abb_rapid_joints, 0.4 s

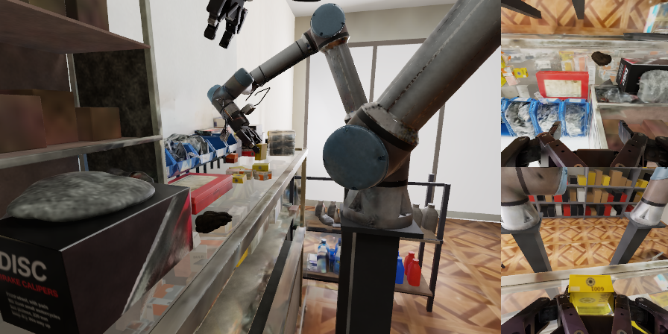R joints 95 -67 99 -79 -77 9, 384 -88 111, -66 16 -73, 17 98 7, 55. L joints 68 -126 113 -102 -79 -20, 378 355 415, 46 1 -89, -1 100 1, 88. Camera 105 1018 264, 27 -94 -19, -96 -27 0
T_ROB_R: MoveAbsJ [94.5,-67.4,98.6,-79.2,-77.3,8.8], vmax, fine, tool0;
T_ROB_R: g_MoveTo 55.0;
T_ROB_L: MoveAbsJ [67.6,-126.0,113.2,-101.8,-79.0,-19.9], vmax, fine, tool0;
T_ROB_L: g_MoveTo 87.6;

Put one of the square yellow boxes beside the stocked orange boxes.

T_ROB_R: MoveAbsJ [81.4,-86.7,120.6,-114.9,-83.6,-3.7], vmax, fine, tool0;
T_ROB_R: g_MoveTo 15.1;
T_ROB_L: MoveAbsJ [46.4,-120.9,118.2,-100.6,-75.6,-43.4], vmax, fine, tool0;
